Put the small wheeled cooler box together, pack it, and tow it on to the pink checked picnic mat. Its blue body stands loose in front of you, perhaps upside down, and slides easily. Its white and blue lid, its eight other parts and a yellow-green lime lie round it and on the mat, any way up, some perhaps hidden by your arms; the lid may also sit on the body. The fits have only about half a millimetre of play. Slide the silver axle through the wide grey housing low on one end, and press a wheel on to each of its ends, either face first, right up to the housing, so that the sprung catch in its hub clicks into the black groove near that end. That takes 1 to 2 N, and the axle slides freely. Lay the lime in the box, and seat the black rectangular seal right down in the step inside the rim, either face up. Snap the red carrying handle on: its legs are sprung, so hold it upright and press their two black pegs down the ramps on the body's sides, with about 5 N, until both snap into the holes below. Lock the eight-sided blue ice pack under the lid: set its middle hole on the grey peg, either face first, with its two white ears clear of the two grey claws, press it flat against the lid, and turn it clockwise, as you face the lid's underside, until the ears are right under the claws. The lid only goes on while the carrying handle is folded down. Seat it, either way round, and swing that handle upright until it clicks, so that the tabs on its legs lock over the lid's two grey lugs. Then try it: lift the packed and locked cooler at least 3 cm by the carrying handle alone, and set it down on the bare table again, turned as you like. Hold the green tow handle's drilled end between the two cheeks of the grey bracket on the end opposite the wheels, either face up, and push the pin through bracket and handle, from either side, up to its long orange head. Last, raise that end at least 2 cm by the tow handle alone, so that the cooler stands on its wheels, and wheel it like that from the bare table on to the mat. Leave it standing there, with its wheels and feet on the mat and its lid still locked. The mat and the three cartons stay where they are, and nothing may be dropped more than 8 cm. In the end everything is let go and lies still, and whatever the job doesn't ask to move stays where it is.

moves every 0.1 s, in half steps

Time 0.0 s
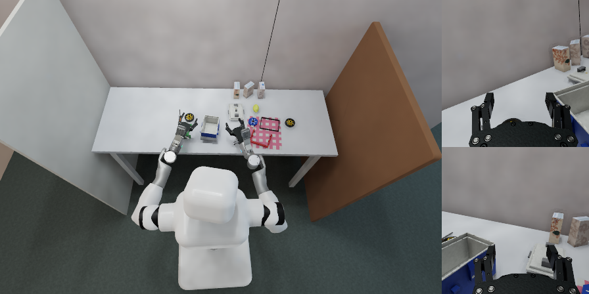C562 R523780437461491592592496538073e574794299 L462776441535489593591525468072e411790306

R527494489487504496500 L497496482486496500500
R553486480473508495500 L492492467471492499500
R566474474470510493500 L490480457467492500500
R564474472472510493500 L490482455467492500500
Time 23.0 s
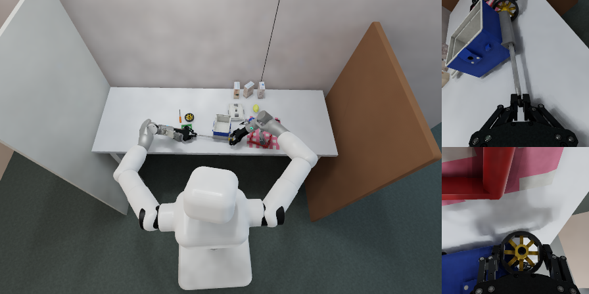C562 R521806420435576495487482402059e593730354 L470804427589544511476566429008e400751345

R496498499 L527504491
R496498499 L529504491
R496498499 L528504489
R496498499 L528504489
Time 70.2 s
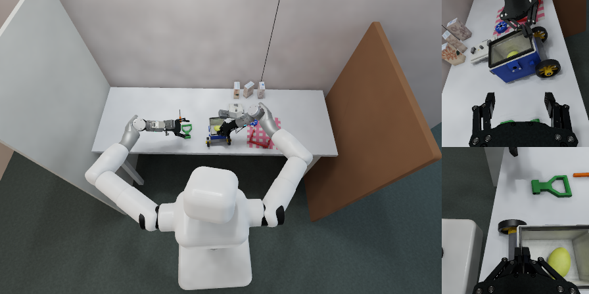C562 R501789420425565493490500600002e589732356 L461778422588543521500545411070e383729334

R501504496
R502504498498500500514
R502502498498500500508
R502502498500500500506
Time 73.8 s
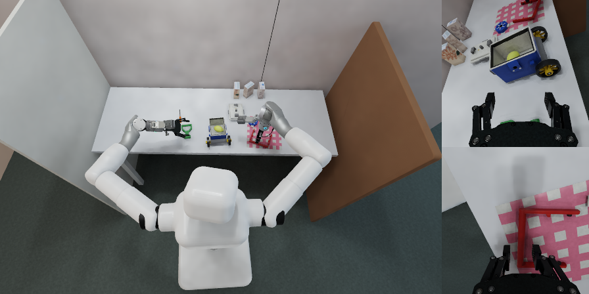C562 R560800416496600501534501594031e599712348 L461778422588543521500545411070e383729334

R512512498
R512512500499502496500
R512510500499502494500e492490503
R514510500499504494500e491488506
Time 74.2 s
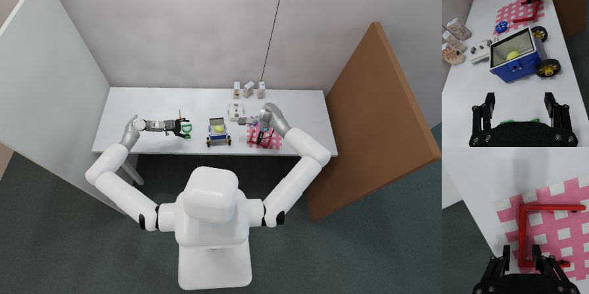C562 R562803416499600500535501594031e599712348 L461778422588543521500545411070e383729334

R511504504
R507500503
hold
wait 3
R500514502
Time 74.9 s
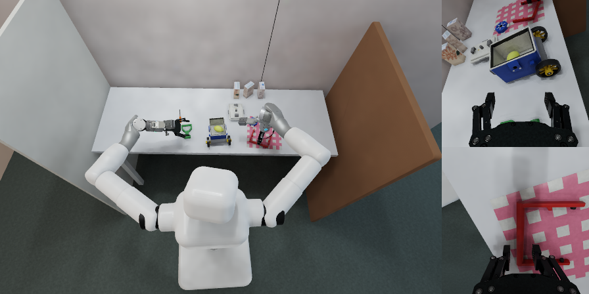C562 R563804416500600500536500593031e598712349 L461778422588543521500545411070e383729334

R500530500
R499542496498500498490
R498542498498500500490
R498528500500500500493
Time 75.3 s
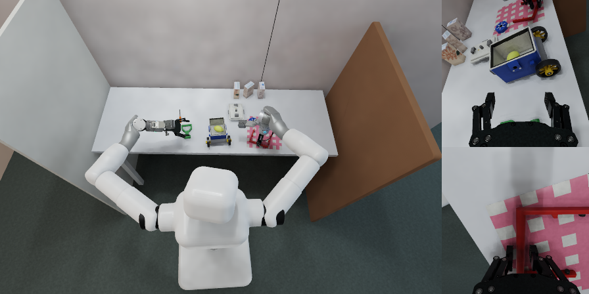C562 R563811416501600500536500593023e597714350 L461778422588543521500545411070e383729334

R500516498
R498506498
R498504498
R498502498500498500478
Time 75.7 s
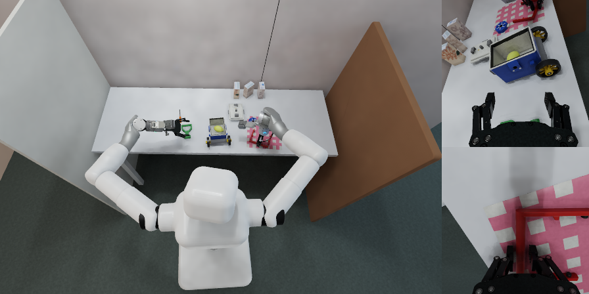C562 R564812416501600500536500593017e597715350 L461778422588543521500545411070e383729334

R498502498500500500478
R498500498498500500489
R498500498498500500490
R498502500500500500490
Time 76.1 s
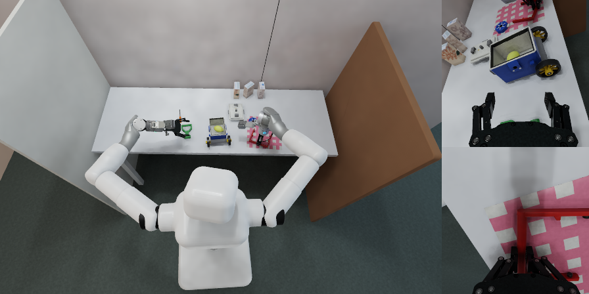C562 R563812416501600500536500593011e597715350 L461778422588543521500545411070e383729334

hold
hold
hold
R492468501501506506490
R484434503502512514490
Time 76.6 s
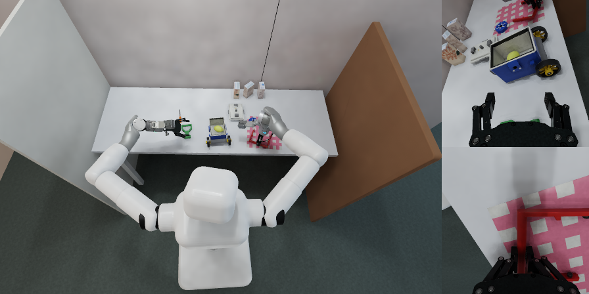C562 R562809415498600499539501592011e598715349 L461778422588543521500545411070e383729334

R476422512506518521490
R472432515505524526490
R472442515505526526490
R472444515507528527490
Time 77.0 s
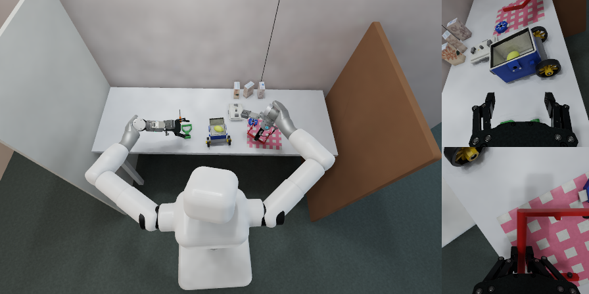C562 R557797417483598503552507585011e602713345 L461778422588543521500545411070e383729334

R470450513507528527490
R470456512505526526490
R470458512505524526490
R472460511505526528490
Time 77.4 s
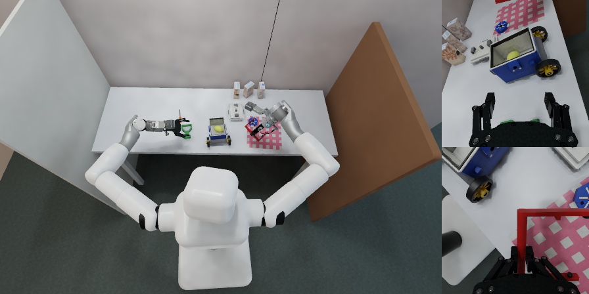C562 R549787420463592512567517573011e608717340 L461778422588543521500545411070e383729334

R471462509505526528490
R471464509505526526490e520508474
R471466509505526526490e518504474
R473468511505526526490
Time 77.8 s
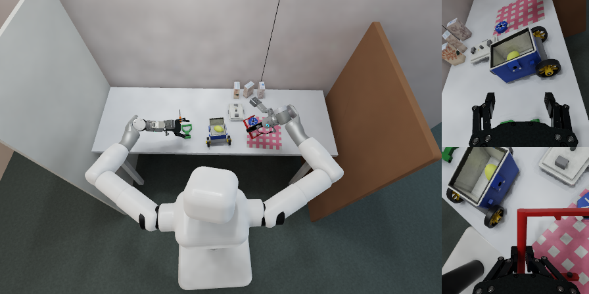C562 R543780422449583523575529559012e612720334 L461778422588543521500545411070e383729334

R472468511505526526490
R471472509505526526490
R471472509505526526490
R473474509505526526490
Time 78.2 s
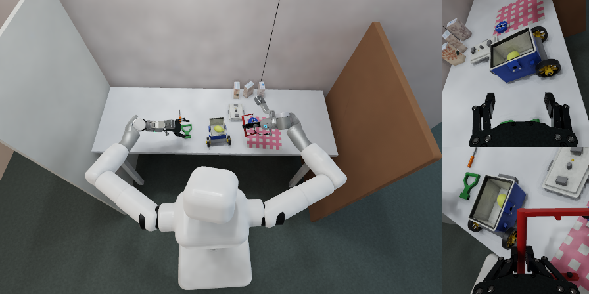C562 R537774424440571537578543545012e615723329 L461778422588543521500545411070e383729334

R471474509505526526490
R473476507505526526490
R471478507505524526490
R471480507505524526490
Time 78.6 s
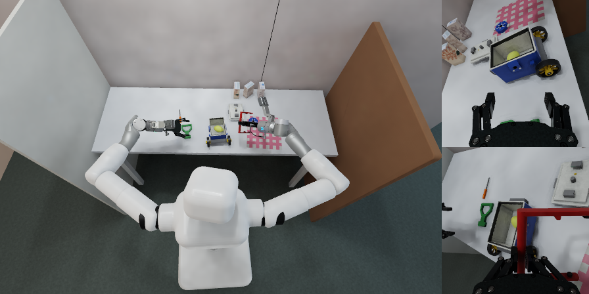C562 R532769426436559549576555533012e617724325 L461778422588543521500545411070e383729334

R471480507505526526490
R471482507505526526490
R470482505503526526490
R470484505503526526490
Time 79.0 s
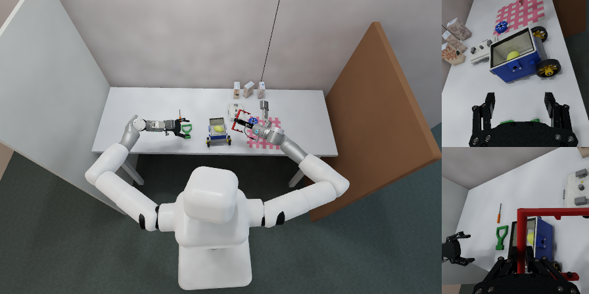C562 R525764429438543565568571519012e618726324 L461778422588543521500545411070e383729334

R468486506505524526490
R467488506505524526490
R466490504503524526490
R466490504503524528490
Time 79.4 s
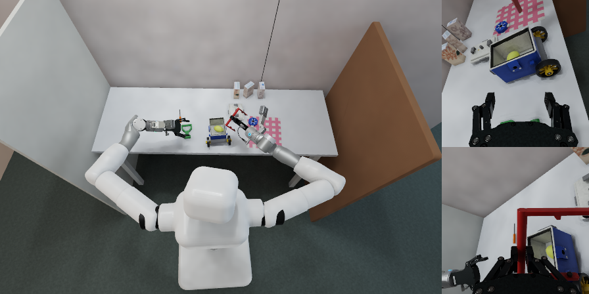C562 R520761431443531576558581510012e617729326 L461778422588543521500545411070e383729334

R466492504503524528490e481546528
R464494504503524526490e475556531
R467496506503526528490
R464496504503524528490
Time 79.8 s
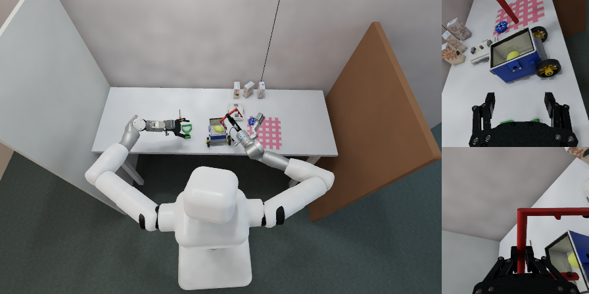C562 R515759433455518587542591503012e612738332 L461778422588543521500545411070e383729334

R464498504503524528490
R465498506503524528490e445578534
R467502508505524526490e436590528
R473510509501528528490
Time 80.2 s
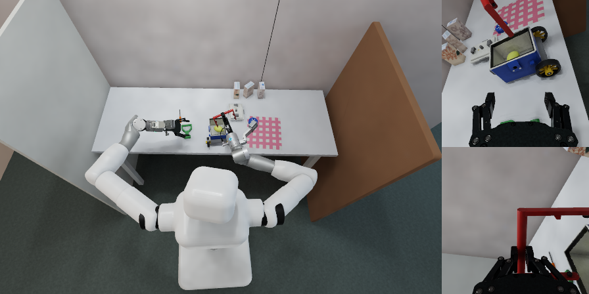C562 R508759434471507595522598500012e600753341 L461778422588543521500545411070e383729334

R473518509501526528490
R471518509503524526490e419582512
R485514507501516516490e444564496
R492522503498508511490
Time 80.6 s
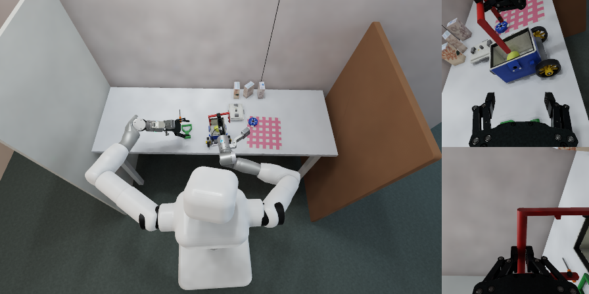C562 R503761435483502599507600499012e587766343 L461778422588543521500545411070e383729334

R499518506501508506490
R497520505501506504490
R496516503501506504490e471542477
R499514504501506504490e470548471
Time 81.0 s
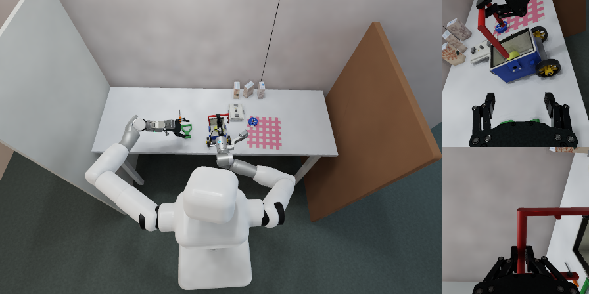C562 R502764436487500599504600500012e582772341 L461778422588543521500545411070e383729334

R496522503497504507490
R499518504499506504490
R498510502
Re484524480
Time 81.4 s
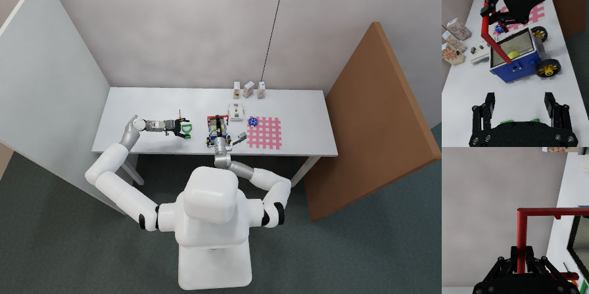C562 R501767436489500599501600500012e579776338 L461778422588543521500545411070e383729334

Re488522480
R502506502
hold
hold
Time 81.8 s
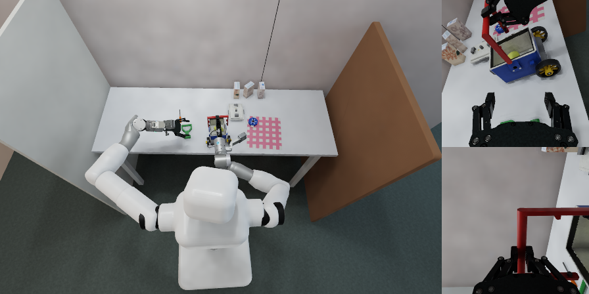C562 R501767436490501599501600499012e577779336 L461778422588543521500545411070e383729334

hold
hold
hold
hold
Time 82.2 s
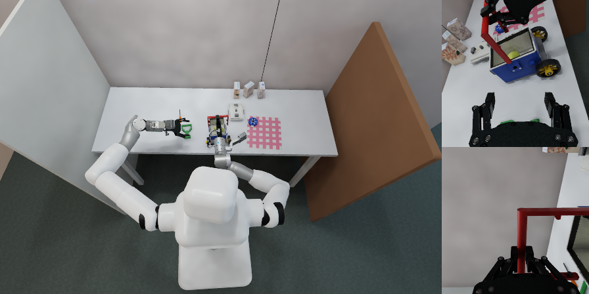C562 R502767436490501599501600500012e577779336 L461778422588543521500545411070e383729334

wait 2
R500504500500498502490
R500506500
R502510498
R500510498500498502490e486528468
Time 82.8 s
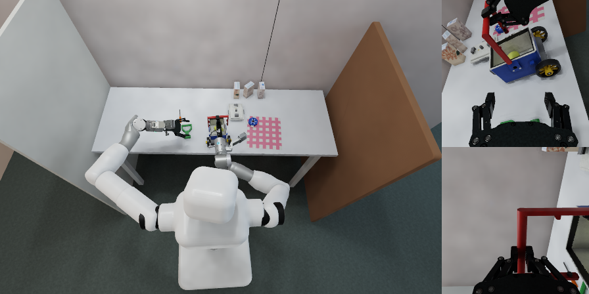C562 R501767436488499599500600501012e577780334 L461778422588543521500545411070e383729334

R500514500e481534463
R504524499
R504514499
R500510500
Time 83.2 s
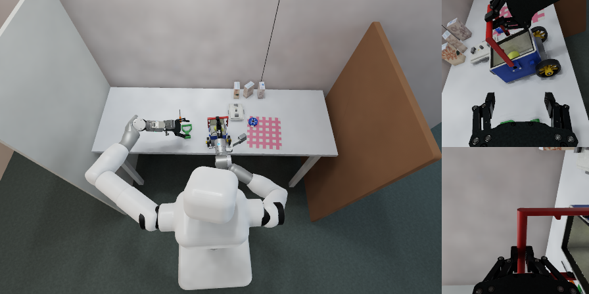C562 R501770436488500599500600500012e575784329 L461778422588543521500545411070e383729334

R500514500e484520477
R500514500e481522473
R502520498
R504518499
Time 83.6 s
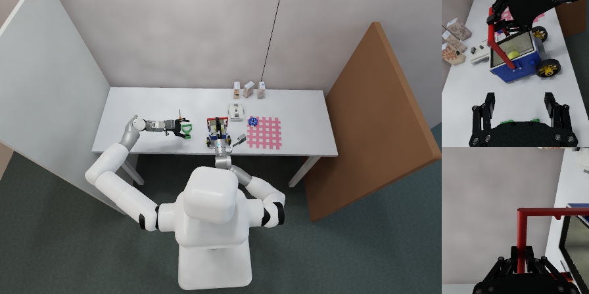C562 R501772436488499599499600501011e572787326 L461778422588543521500545411070e383729334

R504516499
R502518502e489512482
R502522502e486514478
R504522499
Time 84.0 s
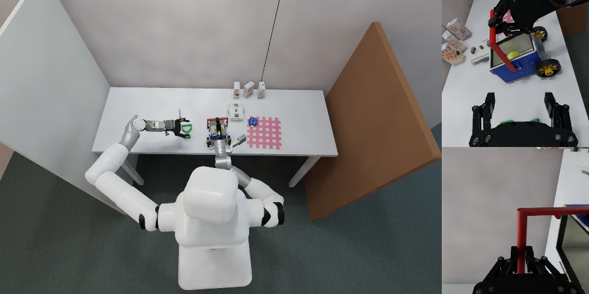C562 R501773436488499599499600501012e571789323 L461778422588543521500545411070e383729334

R502522498
R500524498
R500524500
R502518500
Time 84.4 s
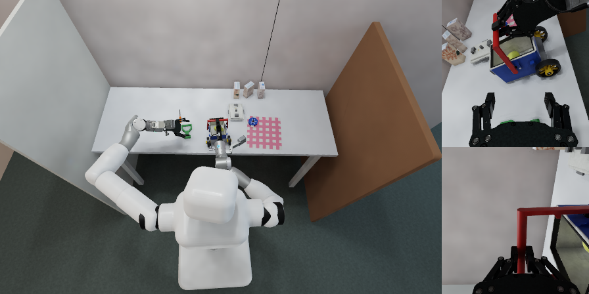C562 R501776436488499599499600501011e570789322 L461778422588543521500545411070e383729334

R502508500e494506491
R502506500e495504493
R502506500
R500504500
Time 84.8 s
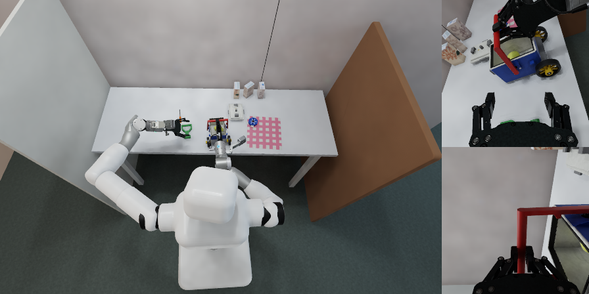C562 R501777436488500599499600500012e570790322 L461778422588543521500545411070e383729334

hold
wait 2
R500492500
R500484500
R500474500
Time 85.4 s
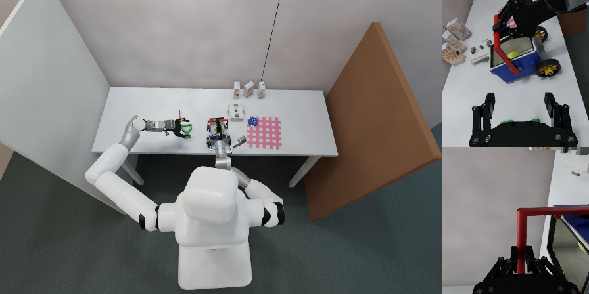C562 R501777436488502599500600498011e570790322 L461778422588543521500545411070e383729334

R500468498
R498468498502500498490
R493464495
R493466497506498499490e491504497
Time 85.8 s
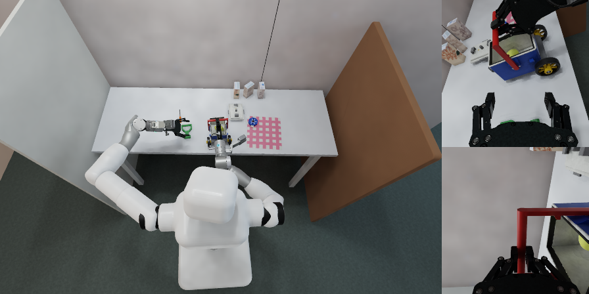C562 R501774436488503599502600497012e570789324 L461778422588543521500545411070e383729334

R496474499506498501490e493506493
R500482498
R500480498
R500480498
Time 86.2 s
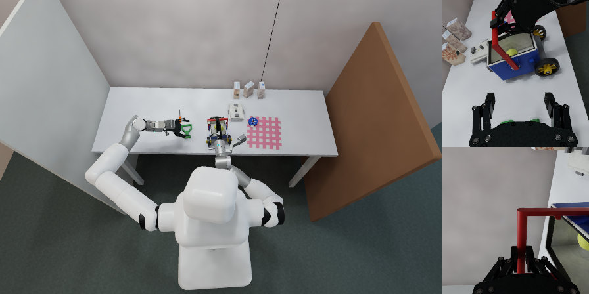C562 R501774436488503599502600497012e570789323 L461778422588543521500545411070e383729334

R500480498
R500486500
R500492500
R500494500
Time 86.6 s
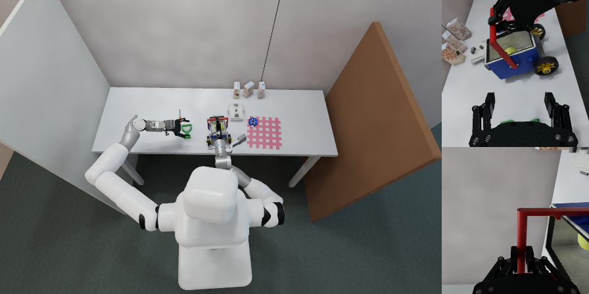C562 R501772436488501599501600499012e570789323 L461778422588543521500545411070e383729334

R500496500
hold
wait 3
R498508500
R498514500
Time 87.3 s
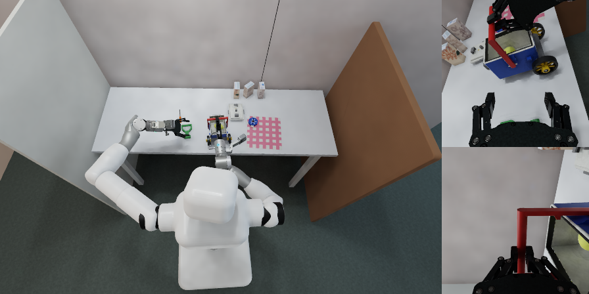C562 R501771436488500599501600500012e570789323 L461778422588543521500545411070e383729334

R500518500
R500518500
R500518500
R500522500
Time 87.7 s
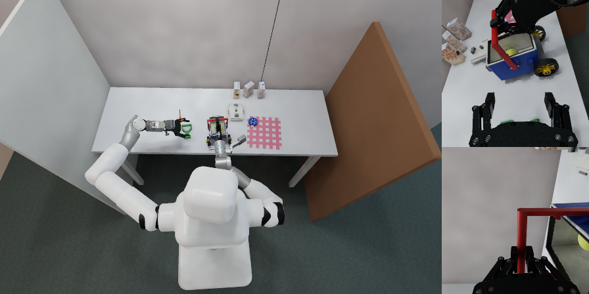C562 R501774436488500599501600500011e569790322 L461778422588543521500545411070e383729334

R500520500
R500520500
R500514500e490506490
R500510500e490506492
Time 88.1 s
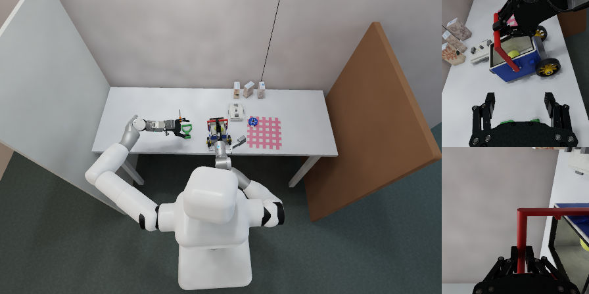C562 R501776436488500599501600500011e569791320 L461778422588543521500545411070e383729334

R500508500
R500508500
R500508500
R498506500
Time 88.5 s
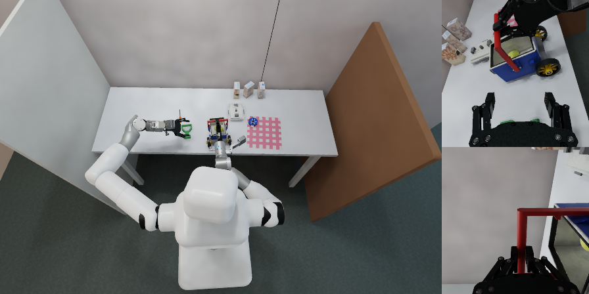C562 R501776436488500599501600500011e568791320 L461778422588543521500545411070e383729334

R498506500
R500506500
R500504500
R500504500
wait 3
R501502492512500500490
R501500482527500501490
R501502486519502503514
R501504496504502501508
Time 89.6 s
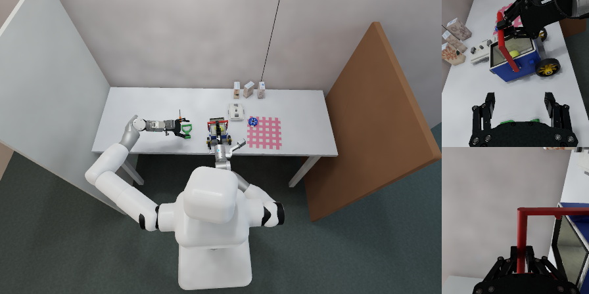C562 R501776433488488599500599512016e567793316 L461778422588543521500545411070e383729334

R502502500500500500505
hold
hold
hold
R500502502486496500500
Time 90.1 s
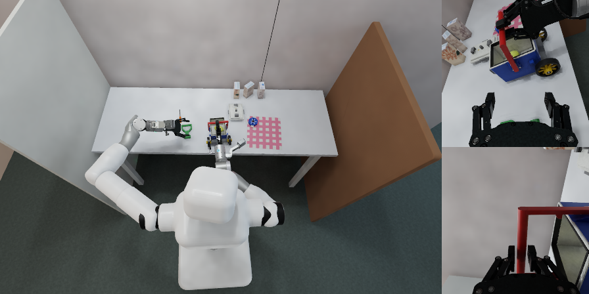C562 R501777433487491599500600509019e568792316 L461778422588543521500545411070e383729334

R501504504469492499500
R501498504465490498500
R501498504465490498500
R501500504465492498500
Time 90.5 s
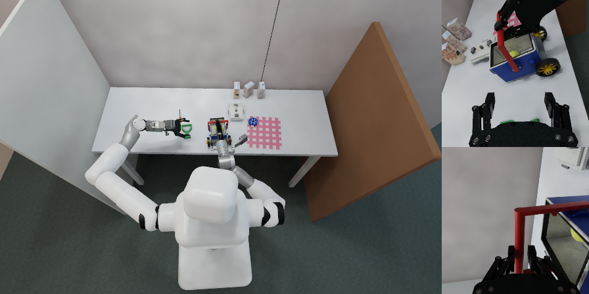C562 R501777434481515597501599485019e572789322 L461778422588543521500545411070e383729334

R501500504465492498500e506482535
R501502504465490498500e502482536
R501504504465490498500
R502504502465490498500
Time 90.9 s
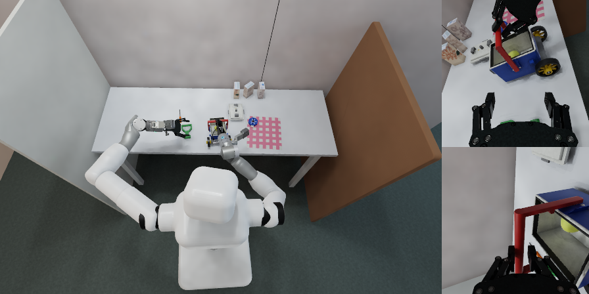C562 R501777435476536590504593464019e573785329 L461778422588543521500545411070e383729334

R502506502463492498500
R505512483477496498500
R507518462492498499500
R507526448510500500500
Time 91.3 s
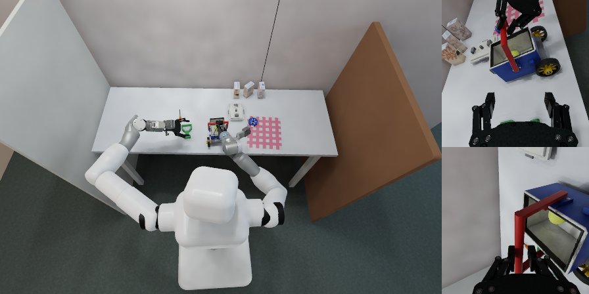C562 R502778431473547584505588452019e575783331 L461778422588543521500545411070e383729334

R507532446523500502500
R504542444525498502500
R507544448523498502500
R503544459521500502500
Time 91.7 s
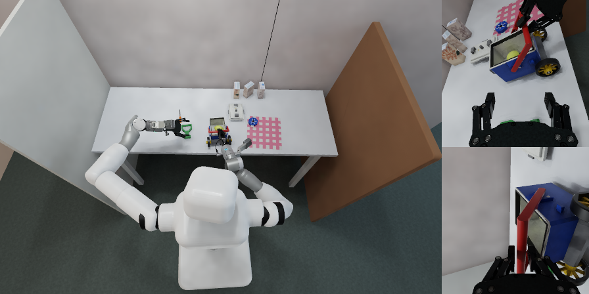C562 R503784422472530591503595470019e581788315 L461778422588543521500545411070e383729334

R501544469516500501500
R502542477512498500500
R502528487
R501524492504500499500
